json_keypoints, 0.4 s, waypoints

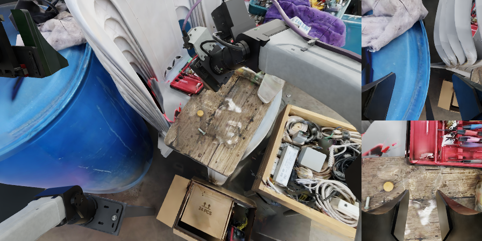R 422 31 101, 31 54 -78, 91 -41 8, 41. L 276 364 305, 82 1 -57, 2 -100 0, 87. Camera 62 0 558, 42 18 -89, 20 -97 -10
{"right": {"points": [384.7, -33.1, 195.0, 394.7, 43.7, 98.4, 449.7, 18.6, 103.3]}, "left": {"points": [177.2, 362.4, 373.4, 276.3, 310.1, 304.8, 274.7, 417.1, 304.4]}}

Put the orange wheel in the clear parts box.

{"right": {"points": [341.7, -16.3, 177.5, 331.6, 55.9, 77.4, 391.5, 43.2, 81.0]}, "left": {"points": [177.2, 362.4, 373.5, 276.4, 310.0, 305.1, 274.8, 417.0, 304.7]}}
